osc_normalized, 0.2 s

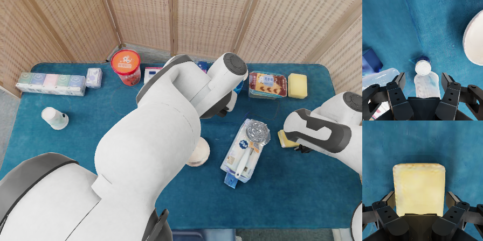R 549 -408 19, -2 0 -100, -98 -22 1, 81. L 582 12 100, 2 26 -97, -97 23 5, 60. Camera 243 21 854, 36 4 -93, 13 -99 1

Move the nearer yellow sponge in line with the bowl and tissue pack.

[0.001, 0.004, 0.001, -0.002, 0.001, 0.005, 0.07, 0.002, -0.002, 0.001, 0.000, 0.000, 0.000, -0.41]
